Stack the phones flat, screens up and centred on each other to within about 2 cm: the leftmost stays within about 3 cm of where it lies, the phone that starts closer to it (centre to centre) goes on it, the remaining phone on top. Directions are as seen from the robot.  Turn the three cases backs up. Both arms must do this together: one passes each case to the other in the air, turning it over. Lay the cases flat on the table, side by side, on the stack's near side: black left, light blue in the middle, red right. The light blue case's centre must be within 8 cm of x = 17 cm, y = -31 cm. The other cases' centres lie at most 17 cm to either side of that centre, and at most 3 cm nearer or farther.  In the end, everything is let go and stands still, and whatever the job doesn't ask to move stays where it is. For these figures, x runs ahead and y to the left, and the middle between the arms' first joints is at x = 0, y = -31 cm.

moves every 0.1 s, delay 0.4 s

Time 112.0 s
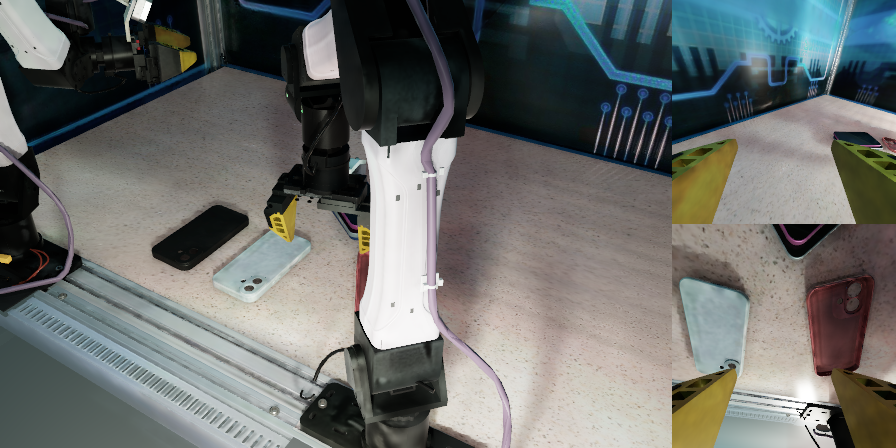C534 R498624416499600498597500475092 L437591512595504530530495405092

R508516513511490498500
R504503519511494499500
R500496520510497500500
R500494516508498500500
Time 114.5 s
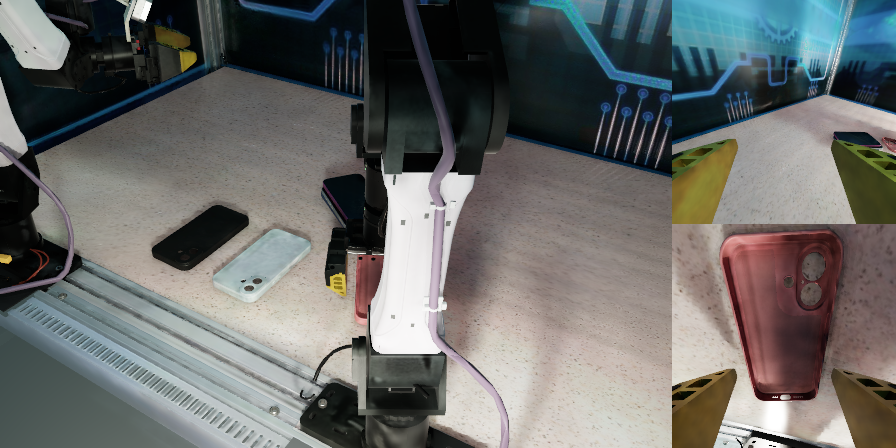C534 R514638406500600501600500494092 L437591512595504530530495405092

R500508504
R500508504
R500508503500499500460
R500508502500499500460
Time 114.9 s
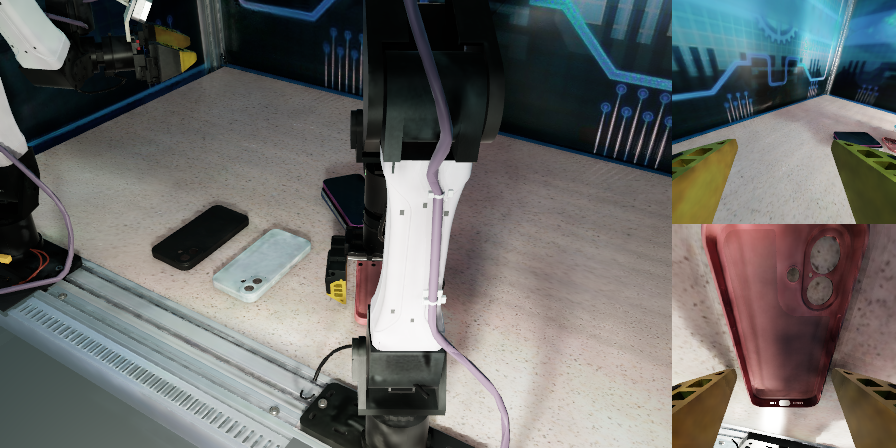C534 R514640406500600497600500496092 L437591512595504530530495405092

R501505502501499499460
R501505502501498499460
R501505502501499499460
R501505503501499499460
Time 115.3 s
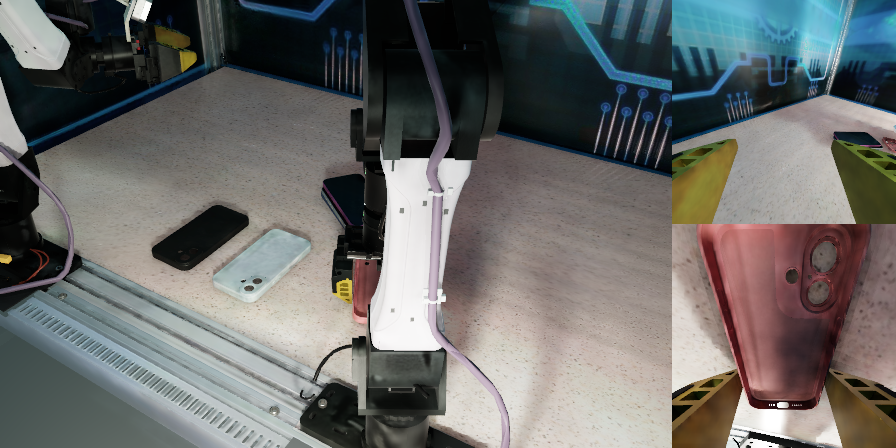C534 R514640406499600497600501496074 L437591512595504530530495405092

R500481505503498500490
R499457507506497501490
R497443514513494505490
R494434522522490508490
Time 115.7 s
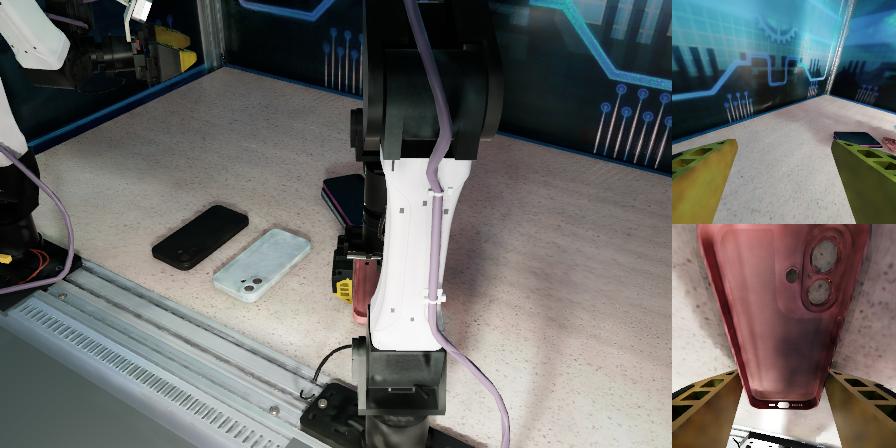C534 R514640406499600496600501496074 L437591512595504530530495405092

R491444524527487511490
R488457524528486513490
R486464528530485514490
R485467533533483514490
R484468536536483515490
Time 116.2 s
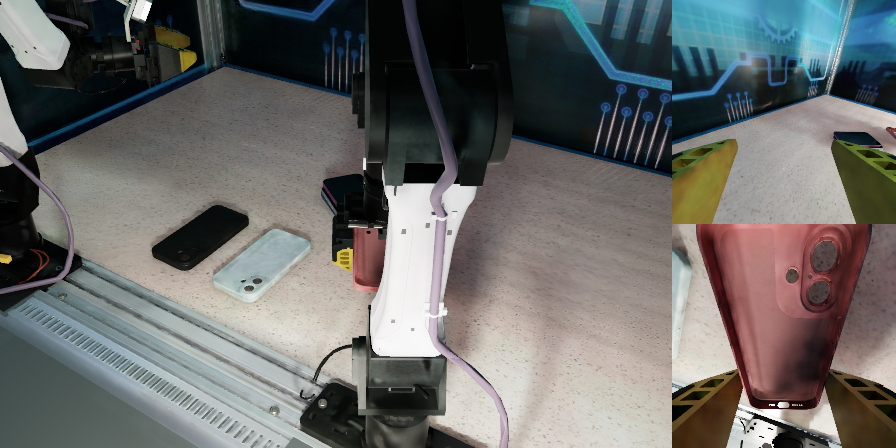C534 R513626410496600508600503501074 L437591512595504530530495405092

R484466539538482515490
R483462542540482515490 L509497488500504499500
R482458543543482514490 L518493476500508499500
R482455543544481514490 L532488458501515499500
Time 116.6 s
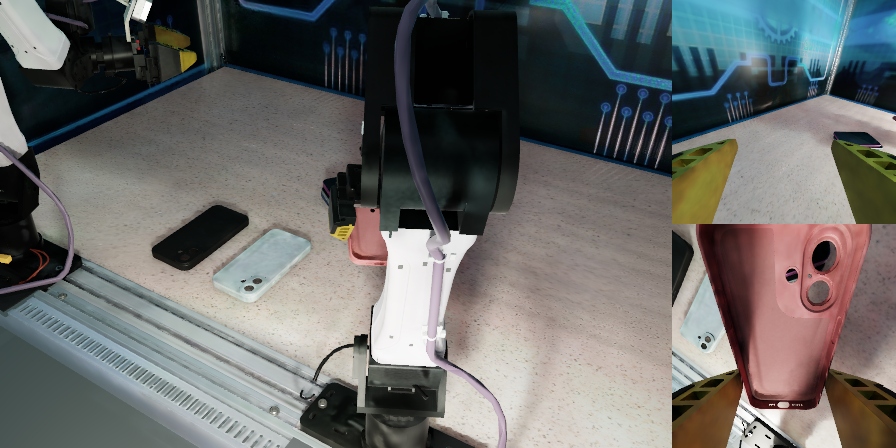C534 R511618415483594528598514514074 L437591512595504530530495405092

R482452543545481514490 L543482442501520499500
R483448543546481514490 L547479431501523499500
R483446542547482513490 L546481430500523499500
R484448539546482512490 L544485431498523500500
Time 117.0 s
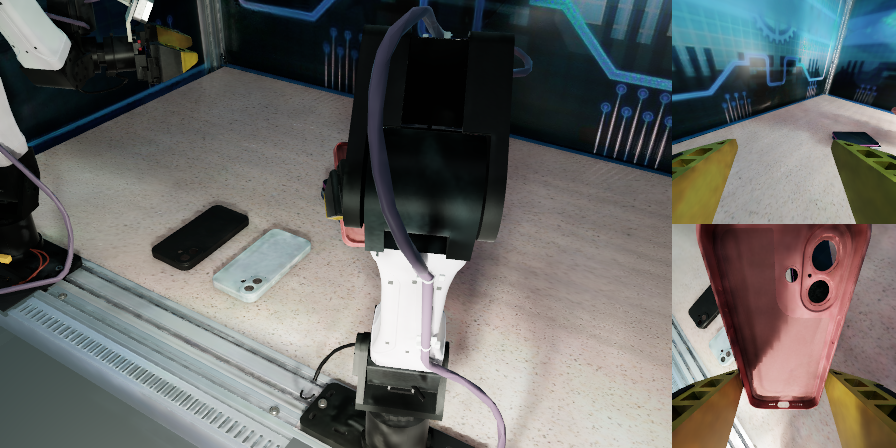C534 R508615422465581548593523529074 L439591510596504527528495404092

R485448536545482512490 L543488433497522500500
R485447532544483511490 L542485435497521500500
R485445528542484511490 L542479438499521499500
R482443522541483510490 L541476439499520499500
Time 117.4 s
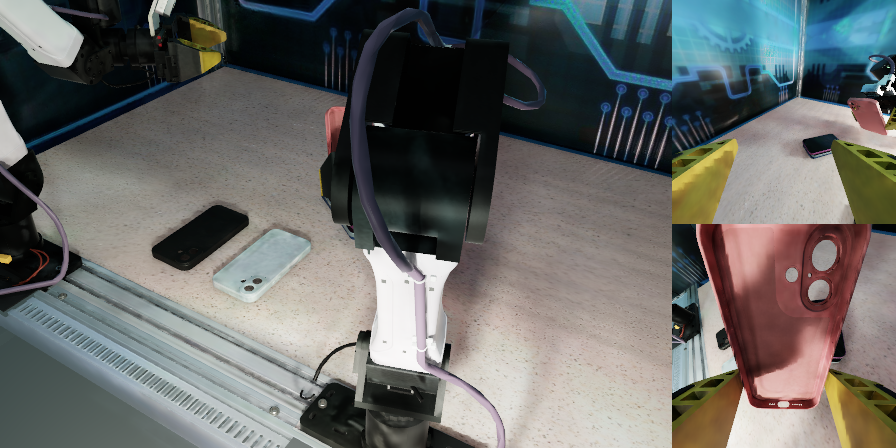C534 R504609431449557564585524547074 L456584491600502503503500400092

R479442517541482509490 L540478439499519500500
R469444507538480508490 L532488447497514502500
R460447497535479506490 L525496457496510504500
R459452489530480503490 L517504473495505505500
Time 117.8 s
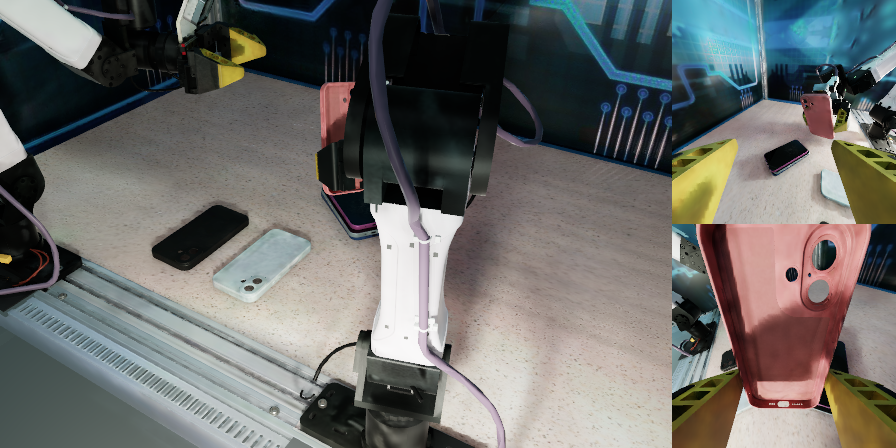C534 R500604441435531570576520562074 L471581470597502475475498403092

R467458486525484501490 L513505483495502505500
R485473491515492500490 L506501491498501502500
R497486496507498500490 L501495496501500498500
R500491498504499499490 L500493498501500497500
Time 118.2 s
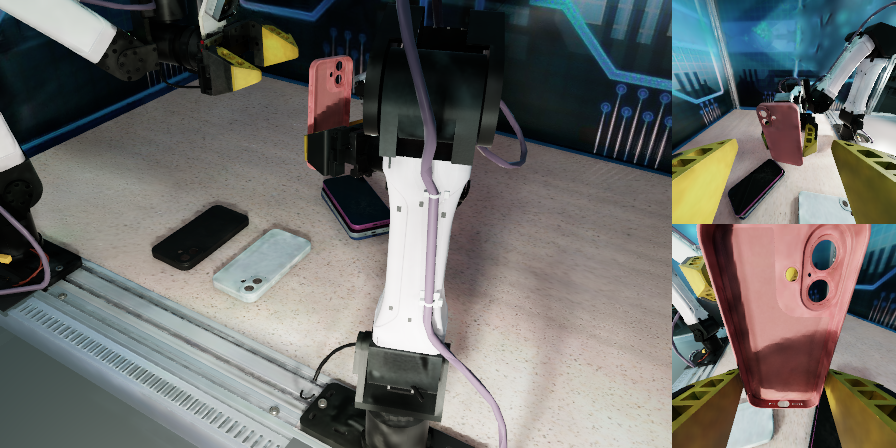C534 R493597446424508564565511575074 L480576451590502456456499410092

R500490498505499499490 L500493498
R500490497505499499490 L501494497501500497500
R500488498506499499490 L501494498501500497500
R500487498507499499490 L501494498501500497500
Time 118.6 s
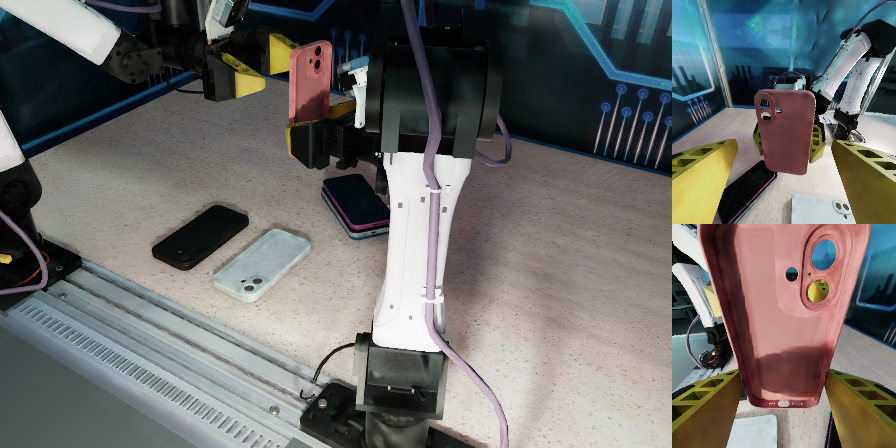C534 R488592445419502559559505580074 L482577448588503454454496411092

R499487498507499499490 L501494498
R499486498507499499490 L501494497
R500487498507499499490 L501494497
R500486498507499499490 L501495498
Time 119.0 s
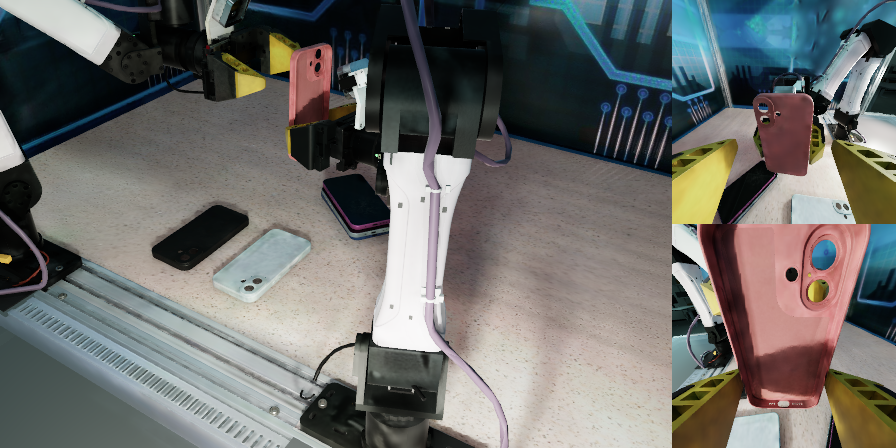C534 R488593445419503559559507580074 L482577448588503454454496411092

R500486498507499499490 L501496499
R499486498507499499490 L501496499
R500486498508499499490 L501496499
R500486498508499499490 L501496499
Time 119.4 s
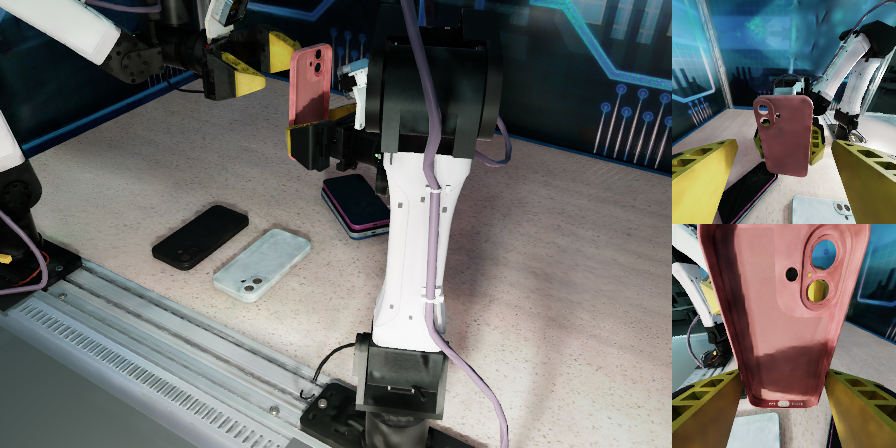C534 R488593445419503559559507580074 L482577448589502454454497411092

R500486498508499499490 L501496499
R500486498508499499490 L501496499
R500486498508499499490 L501497499
R499486498508499499490 L500497499
R499486497508499499490 L500498499
R499486498508499499490
R500486498508499499490
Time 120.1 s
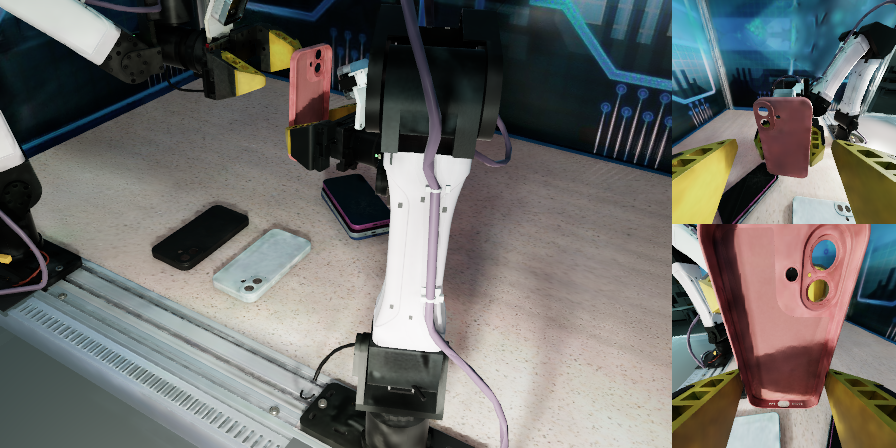C534 R488593445419503559559507580074 L482576448589502454454498411092

R500486498508499499490
R499486498508499499490
R491491496505497499490 L498509493499501502500
R484495495502495500490 L496518488497502505500
R477496493501493500490 L496522482496504506500
R474497491500492500490 L495524480496504506500
R478496492501493500490 L496518482497504505500
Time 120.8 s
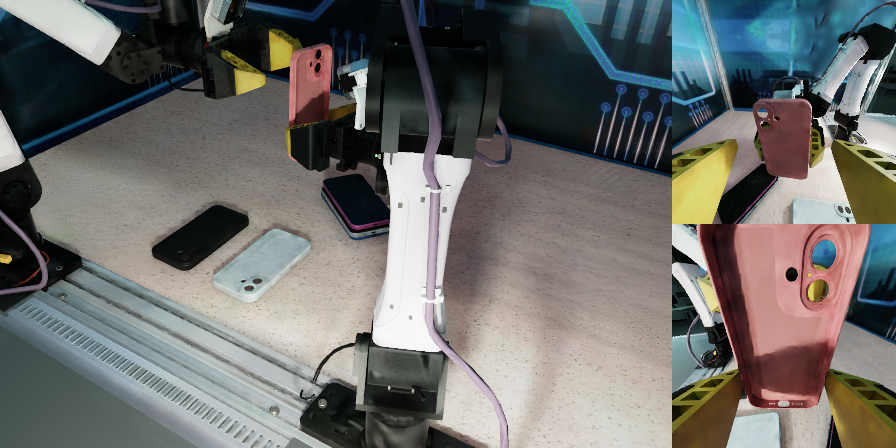C534 R488593445419503559559507580074 L482576448588501453453498412092

R482494494502495500490 L497513485498504503500
R488493496503496500490 L498509490499503502500
R491493497503497500490 L498509492499502502500
R495492499504499500490 L498509495499501503500
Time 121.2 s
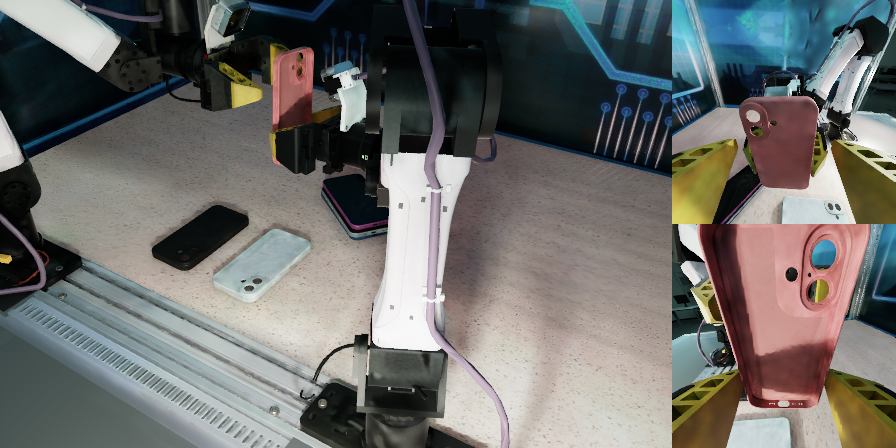C534 R481594442415504553553509584074 L482580443586503449449494414092

R496492499504499500490 L498509497499500503500
R499492500504500500490 L499503501500500501500
R501492501504501500490 L501497504501499500500
R501492501504501500490 L501497504501499500460
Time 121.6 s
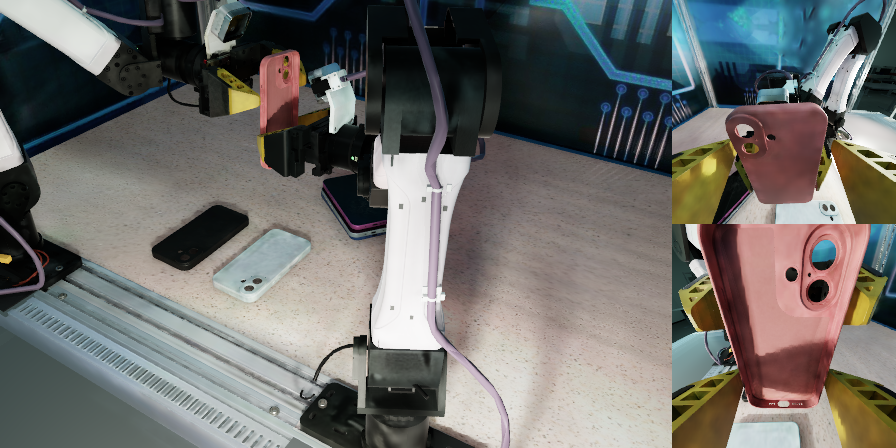C534 R478594441413505550550510586074 L482580439584503446446494416092

R501492501504501500490 L501497504500499500460
R502492502504501500490 L500499502500500500460
R502492502504501500490 L500499502500500500460
R501492502504501500490 L500499501500500500460
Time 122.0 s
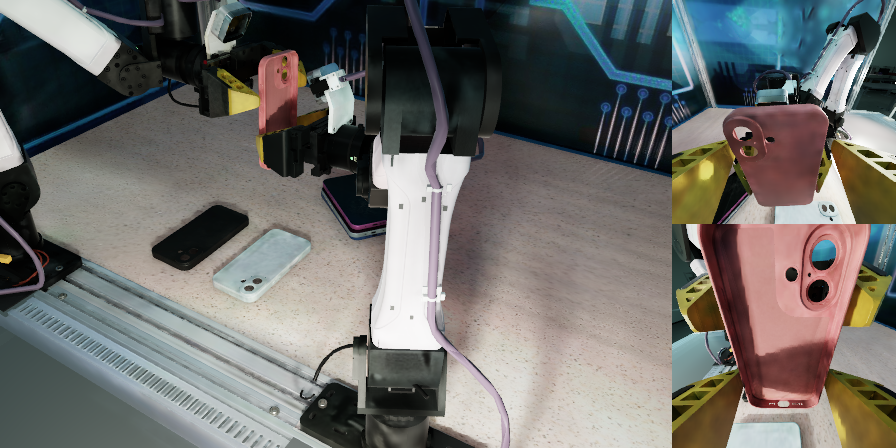C534 R478594441413505549549510586074 L482580439584503446447494416084

R501492501504501500490
R501492501504501500490 L500499502
R501492502504501500490 L500499502
R501492501504501500490 L500499502
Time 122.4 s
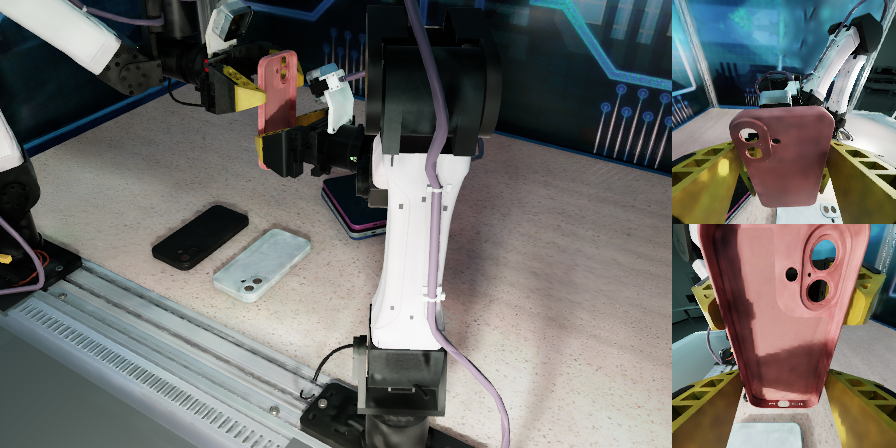C534 R477594441413505549549510587074 L482580440585503447447494415075

R501492502504501500490 L500499502
R501492502504501500490 L500499502
R501492501504501500490 L500499502
R501492502504501500490 L500499502
R502492502504501500490 L500499502
R502492502504501500490
R501492502504501500490
R501492501504501500490
R501492501504501500490
R501492502504501500520
R501492501504501500520
R501492501504501500518
R501492501504501500500
R501492501504501500500 L499503499
R501492501504500500500 L499503499
R514492505504505500500 L499506508499495504490
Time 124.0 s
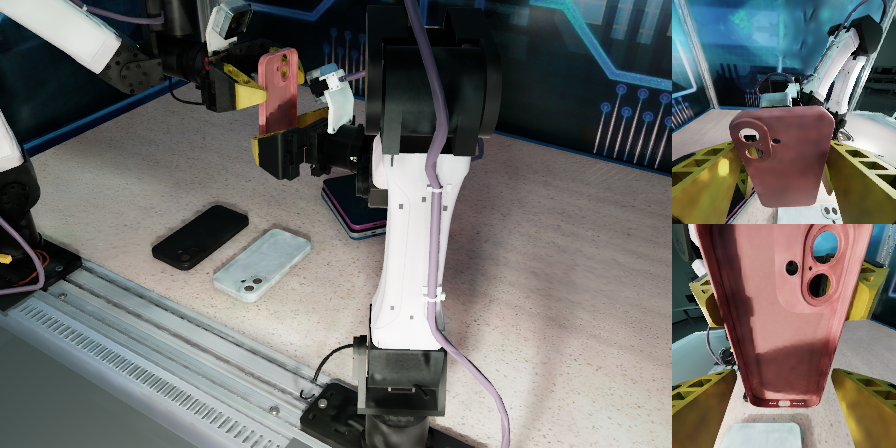C534 R478594441413505549549510586092 L483579440585502447447495415075

R528492508504509500500 L499509517498490507490
R548492508504515500500 L503518515497483516490
R563492504504519500500 L507523508496479522490
R569492497504521499500 L510525497496476527490
R568488492505521499500 L512528491496476529490
R566486489506520498500 L511534491496475532490
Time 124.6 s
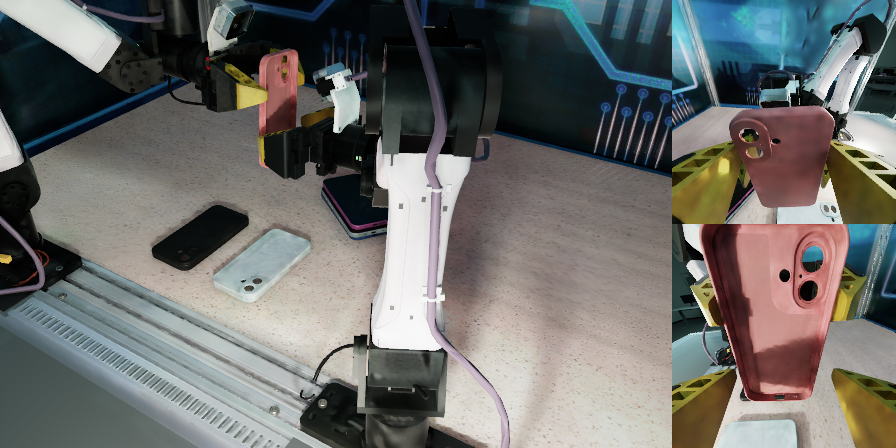C534 R482595442416505553554510584092 L483581442586505449450491414075

R564489487504519498500 L509537495495473534490
R563491486504518498500 L507537497495472535490
R562492485503518498500 L506538497495471535490
R561493485503517498500 L506543497494471536490
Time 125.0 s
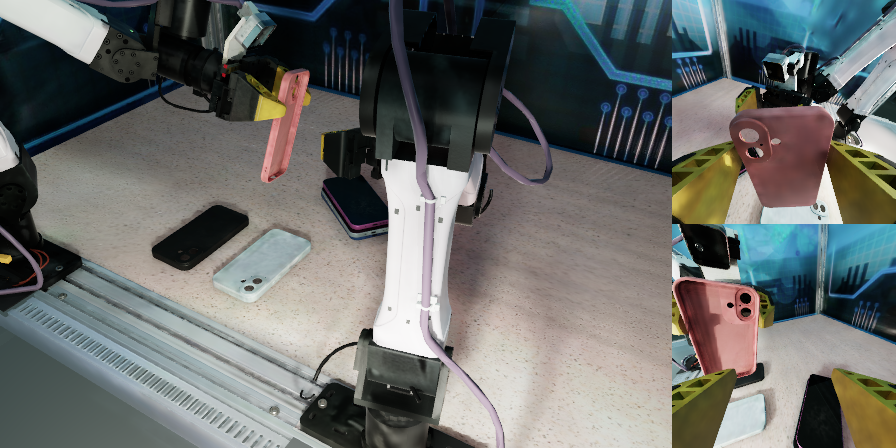C534 R506595444432505574574510567092 L487587439590524464469477408075

R561493485503517498500 L504549497494471537490
R563492486503518498500 L501548497495472537490
R566491489503519497500 L500544496495472536490
R560488493504516496500 L498541494496473536490
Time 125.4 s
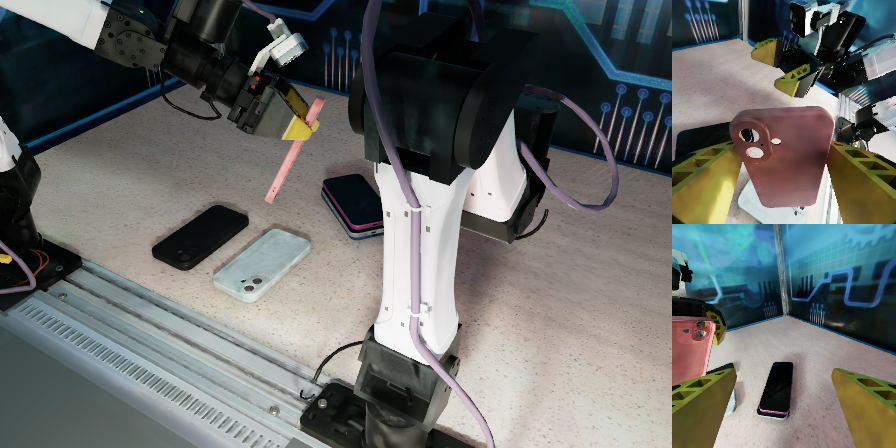C534 R529594441454505588588510546092 L492593433585548479496466406075

R555483496505515494500 L496540493496473536490
R541482498506512494500 L493541492496474537490
R532482499506509493500 L490542492496474537490
R516486500504504495500 L487542491496475538490
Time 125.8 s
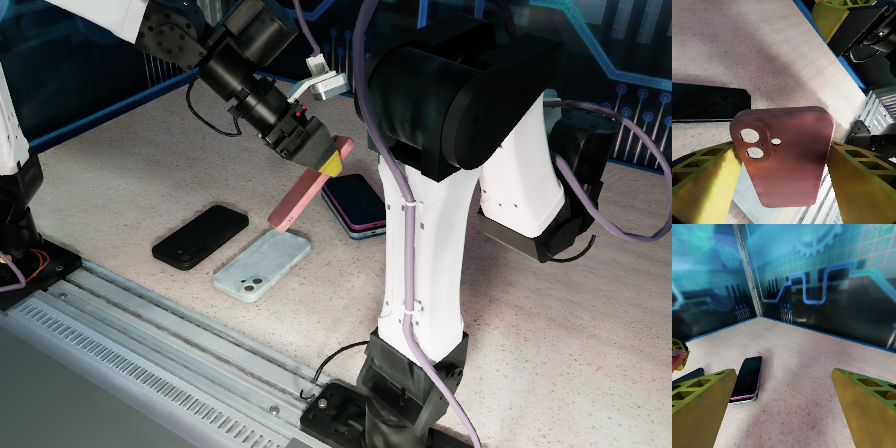C534 R550596436474506596596511525092 L497604428568573491528463412075

R504489501503500496500 L484541489497476539490
R501489502503499496500 L482547487497476541490
R501489501503499496500 L478553484496477542490
R502489501503500496500 L471559486497482537490
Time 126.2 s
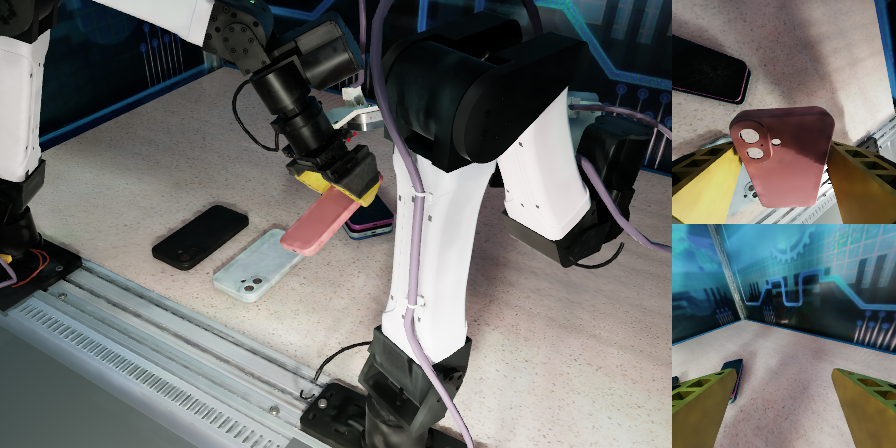C534 R561595435485505599598511515092 L504612423545589496557468424075

R502489501503500496500 L463560488497486532490
R502489502503500496500 L460547491498492525490
R502489502503500496500 L469532491499495517490
R502489501503500496500 L478514498501499510490
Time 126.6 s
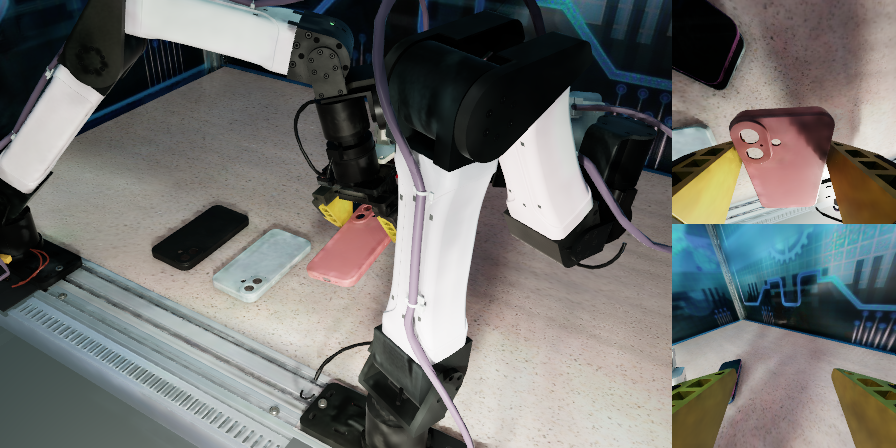C534 R562595435485505599598511514092 L511624419520598497579482441075

R502489501503500496500 L482505503503501508490
R502489501503500496500 L482506504503501508490
R502489501503500496500 L482505504503501508490
R502489501503500496500 L482505503503502508490
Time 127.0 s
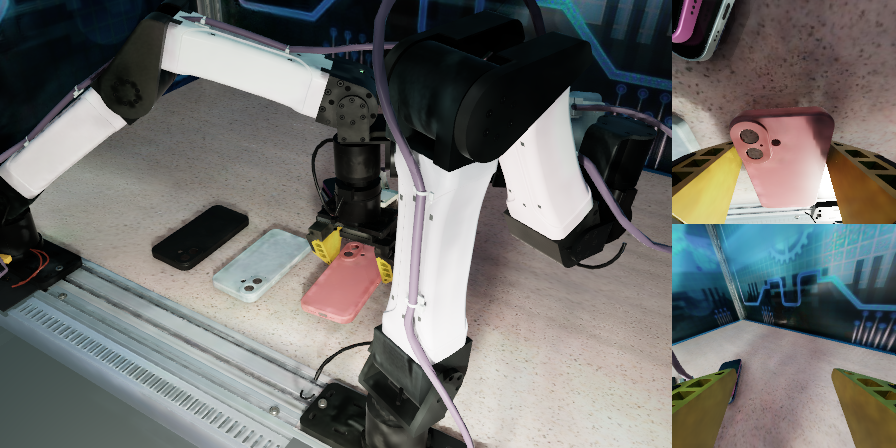C534 R562595435485505599598511514092 L507636417505600495586493449075

R502489501503500496500 L482505502503502508490
R502489501503500496500 L482505502503502508490
R502489501503500496500 L482505502503501508490
R502490501503500497500 L482505502503501508490
R501492501502500497500 L482505502503501508490
R500495500 L482505503503502508490
R500496500 L482505503503502508490
R500497500 L483505503503501507490
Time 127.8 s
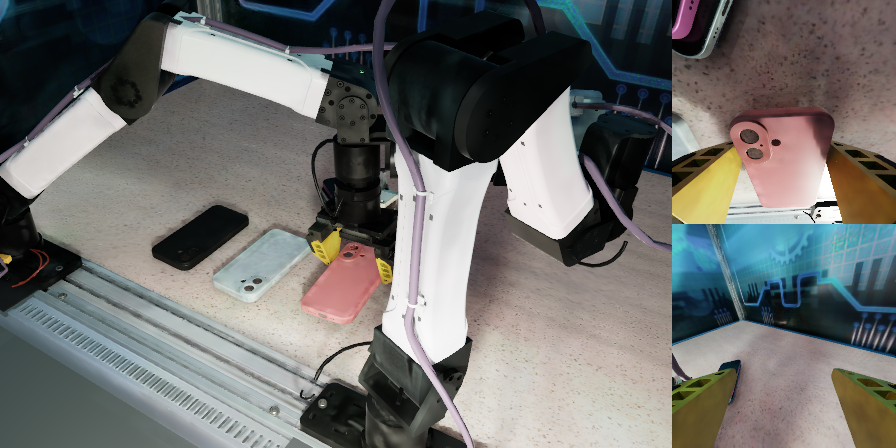C534 R562594436485504599599509514092 L506636416504600494586493449075

R500497500 L483505503503501507490
R500497500 L483505503503501507490
R499497500 L483505503502501507490
R499497500 L483505503503501507490
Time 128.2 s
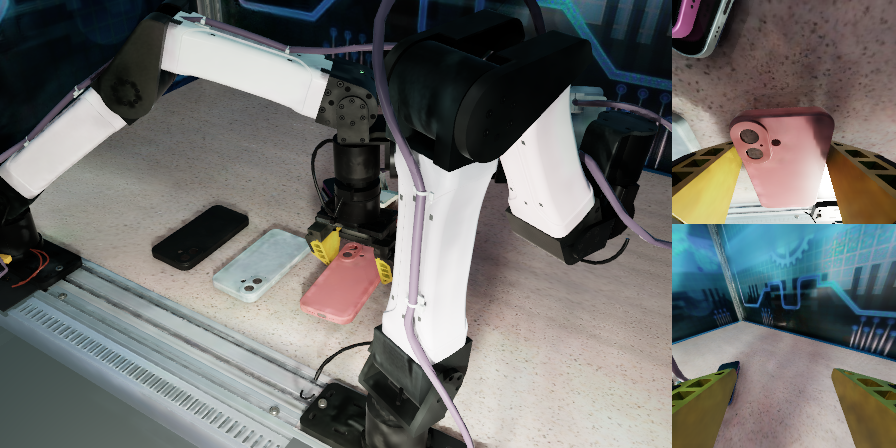C534 R562593436485504599599508514092 L506637416504600495586494449075

R500497500 L483505503503501507490
R500497499 L483505503503501507490
R500497500 L483505503503501507490
R499497500 L483505503503501507490
R499497500 L485504503502501507490
R500497500 L488502502502501505490
R500498499 L493501501502501503490
R500498499 L496501501
R499498500 L497501501
R499498500 L497501500
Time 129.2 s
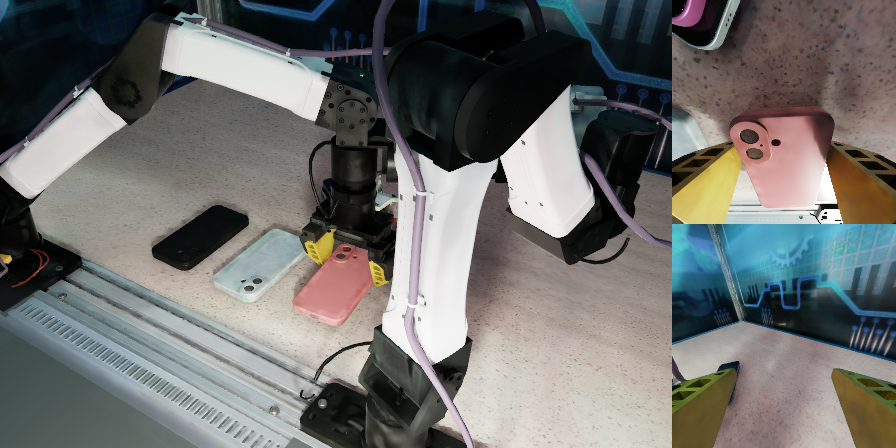C534 R562593436485504599599508514092 L503638417500600495586498449075

R499498500 L497501500
R500498499 L497501500
R500498499 L497501500
R500498499 L497501500
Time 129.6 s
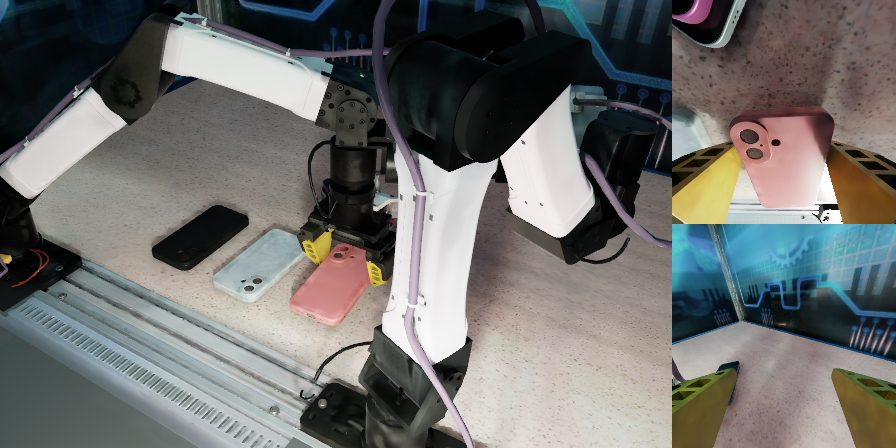C534 R562593436485504599599508514092 L503638417499600496586499449075

R499498500 L497501500
R499498500 L497501500
R499498500 L497501500
L498501500
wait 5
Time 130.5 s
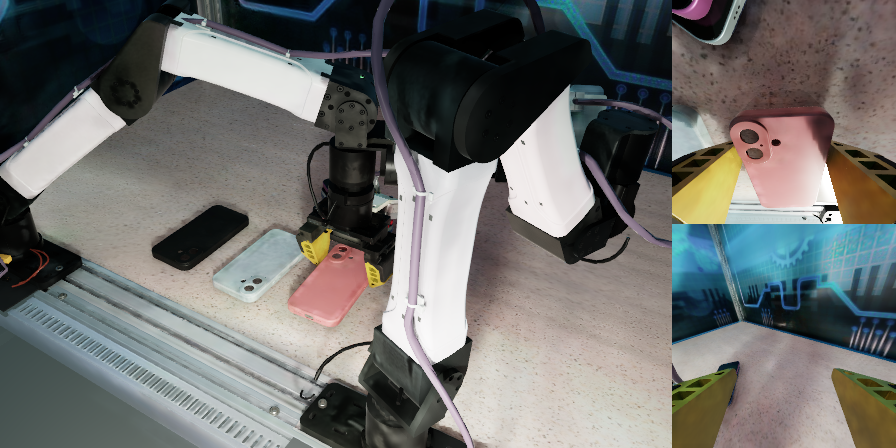C534 R562593436485503599599508514092 L502638417498600497586500449075

hold
hold
hold
L499503500
L498507500
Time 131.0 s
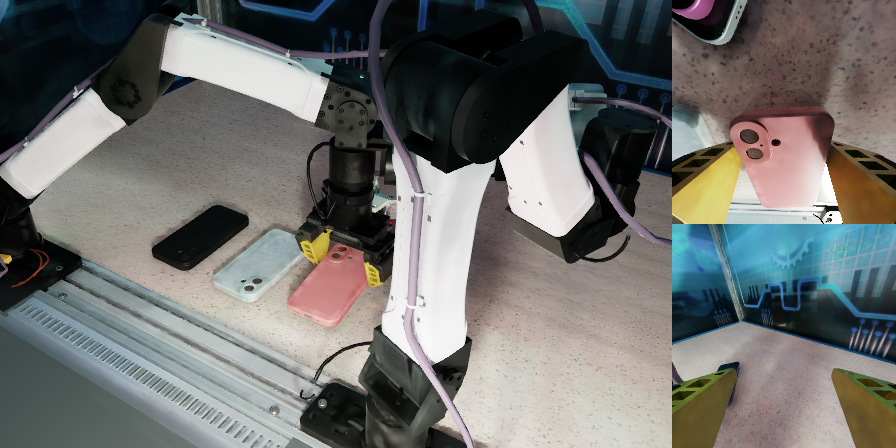C534 R562592436485503599599507514092 L502638417498600497586501449075

L497509500
L501507499500500499490
L505503499
L506501499
L506501499500500497519
L506501498500500497519
L506502498500500497517
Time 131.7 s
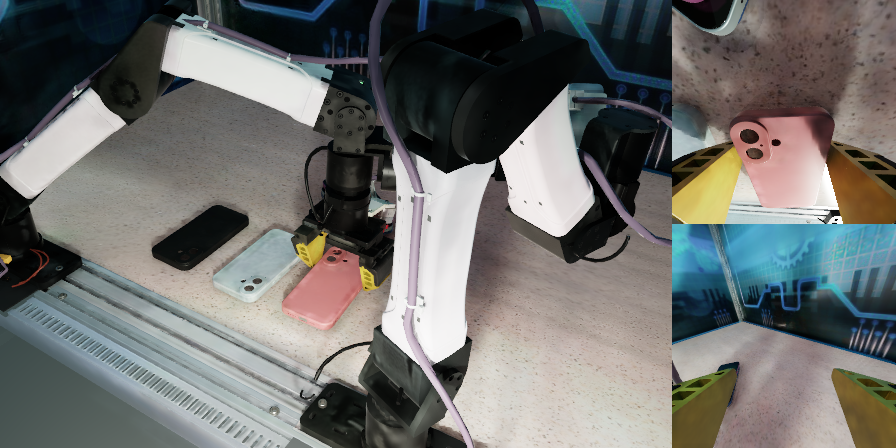C534 R562592436485503599599507514092 L500639417495600497586503449075

L506502498
L506502499
L506502499
L506488499
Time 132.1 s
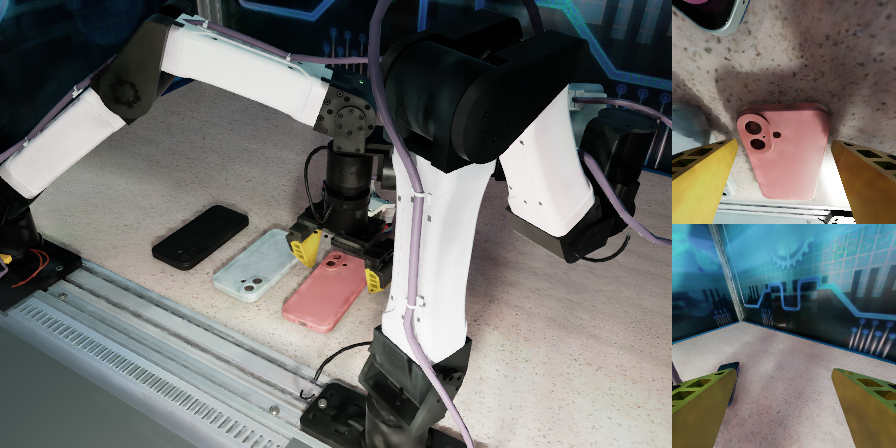C534 R562592436485503599599507514092 L500639417495600497586503449092

L506474499
L500457509499497497500
L492443518499494498500
L476448536499488499500
L467450552499483497500
L461458564500478496500
